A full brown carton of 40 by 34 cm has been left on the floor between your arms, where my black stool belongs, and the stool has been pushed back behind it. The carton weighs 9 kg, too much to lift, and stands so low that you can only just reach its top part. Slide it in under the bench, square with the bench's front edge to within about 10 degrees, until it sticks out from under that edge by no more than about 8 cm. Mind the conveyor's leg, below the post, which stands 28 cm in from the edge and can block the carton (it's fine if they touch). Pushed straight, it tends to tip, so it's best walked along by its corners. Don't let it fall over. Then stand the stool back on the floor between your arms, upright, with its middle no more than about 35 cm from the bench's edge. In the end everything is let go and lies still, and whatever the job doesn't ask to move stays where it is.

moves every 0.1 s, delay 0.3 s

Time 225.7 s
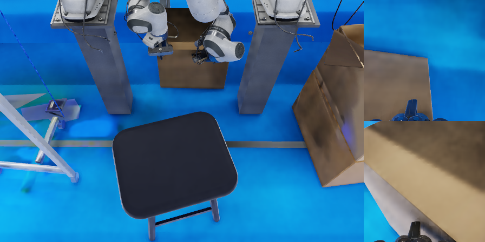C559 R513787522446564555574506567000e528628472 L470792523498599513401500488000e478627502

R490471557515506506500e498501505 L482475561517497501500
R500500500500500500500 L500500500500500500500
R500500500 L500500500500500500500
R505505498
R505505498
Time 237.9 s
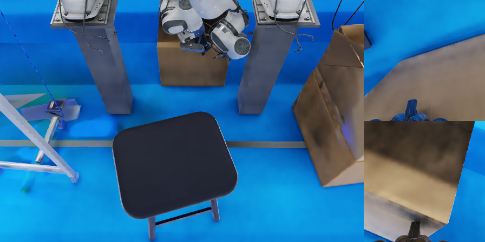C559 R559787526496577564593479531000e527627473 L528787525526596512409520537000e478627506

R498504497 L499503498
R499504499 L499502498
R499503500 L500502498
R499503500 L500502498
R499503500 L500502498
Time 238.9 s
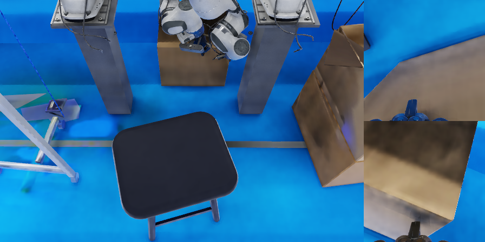C559 R558788525496577564593479531000e527627473 L527788524525596512409519537000e478627506

hold
hold
hold
hold
R499500500 L499501499501500500500
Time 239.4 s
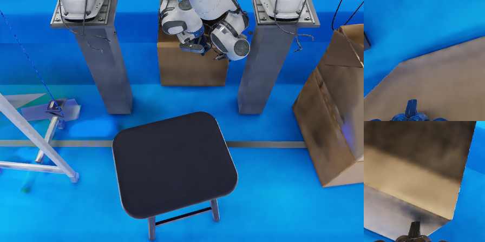C559 R558788525496577564593479531000e527628473 L527788525525596511409520536000e478627506

R498502500502499501500 L499503498502498501500
R498503500 L499504499502497501500
R497505500503499502500 L499505499503496501500
R498503507 L500503505503497501500
R500501513 L500501511502498501500
R501498517 L501499516
R500496518e500500500 L501497519
R500494520e500499498 L501496520
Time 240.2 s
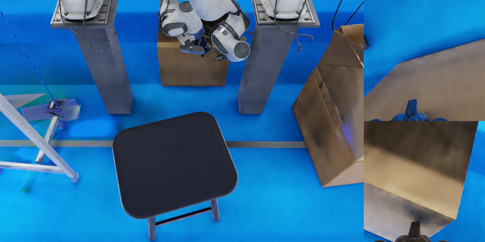C559 R558789525495575566593479530000e527628473 L527789524524596512408519534000e478628505

R500492524 L501496523
R500489528 L501495526
R501487532 L501494529
R502484537 L500493532
R502482541503499501500 L500493535502499502500
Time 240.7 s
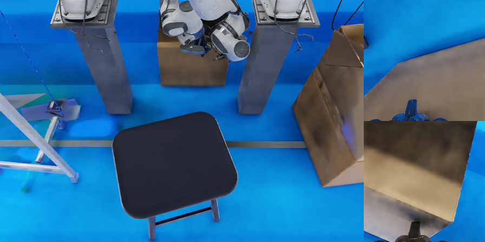C559 R558789526496576565593479531000e527629474 L527789524524596512408519534000e477629506

R503479545506500501500 L501491536502499501500
R503476548509500501500 L501488537503499500500
R503473550512500501500 L504485541506499498500
R503471552514500501500 L506482544509499496500
R503468554515500501500 L508479548511499494500
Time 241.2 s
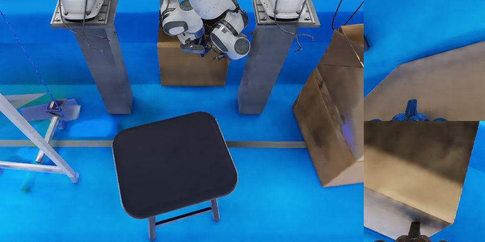C559 R558789526495578563593480532000e527628474 L527789524524597510408520533000e477628508

R503466556517499501500 L511476551513499493500
R503464558518498502500 L512474554514499492500
R503462559519498502500 L513473556516500491500
R500500500500500500500 L500500500500500500500
R500500500500500500500 L500500500
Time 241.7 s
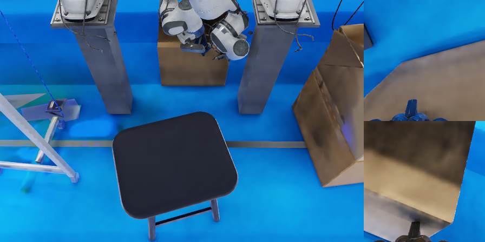C559 R558788527497576565593478529000e527628474 L528788525527596511408522533000e478628508

R499505497
R499505497
R500504497
R501503498
R501502499
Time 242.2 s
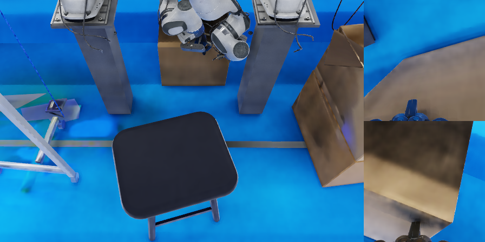C559 R558788527497574567593478529000e527628473 L529787526529595512409523534000e478628507

hold
hold
R497500495499498500500 L495500496500499501500
R493499491499496500500 L491501492499499503500
R484496483498491501500 L481503485497499507500
R476493477498487501500 L471506479495499510500
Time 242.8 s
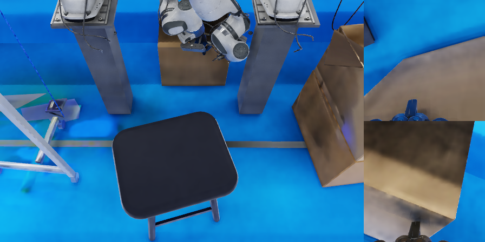C559 R558788526497574567593478529000e528628473 L529788526528595512409523533000e478628507

R467488471498483502500 L462507475494498513500
R460484467498480503500e512479459 L458506474494498514500
R457480465497478504500e514476455 L455505475493498515500
R457477466497477504500 L454504475493498516500
R468479476498482503500 L465501483495498512500
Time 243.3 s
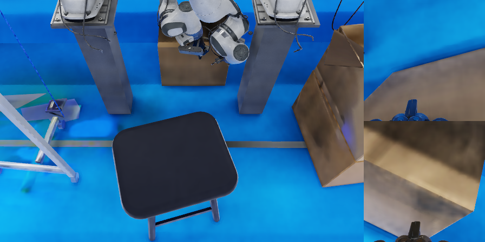C559 R554789520492576565590478537000e529627470 L522791520519598508406516531000e478627507

R469477479498484503500 L465501484495498511500
R467476480498483503500e515477466 L463503482495498512500
R472478485498486503500e515480469 L468502484495499510500
R469477480498485503500 L465503483495499511500
R471477477497484502500 L465504483495499511500
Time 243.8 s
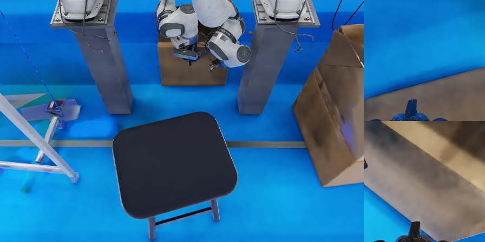C559 R541786509476577559580481557000e532622459 L508795512503600501404503528000e479626508

R474478478497486502500 L467503485495499511500
R476479481497488502500e520481470 L470503486496499510500
R479480484497489502500e521483471 L473504488496500508500
R481481485497490502500 L476504490497500507500
R485482486497491502500 L478504491497500506500
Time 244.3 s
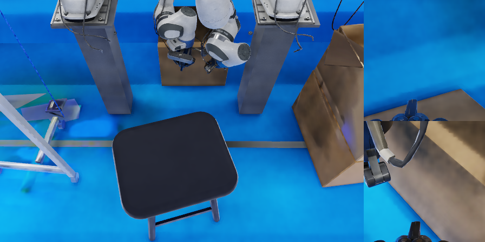C559 R530782503465577553569483570000e536618452 L497797506489599494404491526000e478626510

R489484488497493501500 L482504494498500504500
R491485491497495500500e517490480 L485504495498501503500
R492486493498496500500e518491480 L486504496498501503500
R491486492498495501500 L486504495498501503500
R491487490498495502500 L487504495498501503500
